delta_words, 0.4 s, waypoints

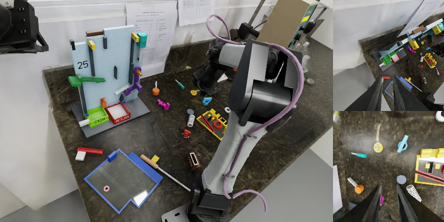R 236 488 567, 2 93 36, 63 27 -73, 26. L -221 256 358, 20 78 60, 95 -30 8, 17. Camera 597, 15 74 66, 98 -20 0

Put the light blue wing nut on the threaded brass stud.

R right 61 down 28 away 31 tipnear 21 cw 22 tipleft 6 open 1 L tipaway 0 close 1
